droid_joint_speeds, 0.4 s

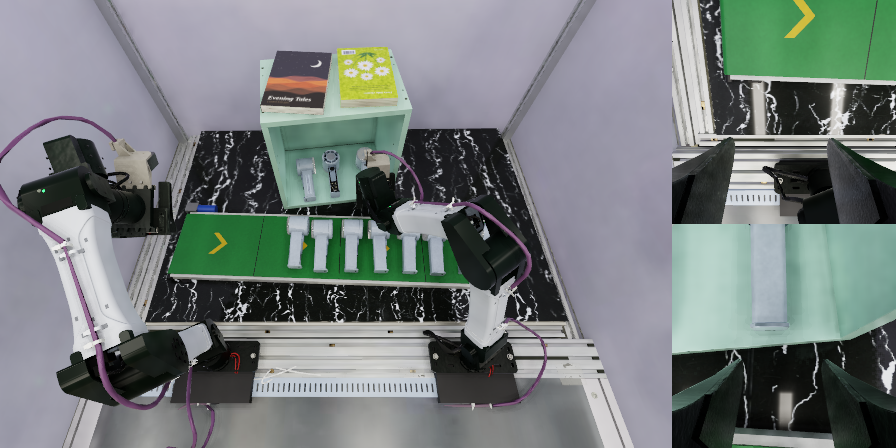R joints 34 112 63 12 29 15, 447 -89 71, 85 0 -52, 3 -100 5, 54. L joints 26 69 87 -81 13 24, 208 388 275, 49 0 -87, 0 -100 0, 63. Camera -117 8 853, 51 1 -86, 1 -100 -1

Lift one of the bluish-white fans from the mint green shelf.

[0.00, 0.00, 0.01, -0.03, 0.00, 0.02, 0.39, 0.00, 0.00, 0.00, 0.00, 0.00, 0.00, 0.26]
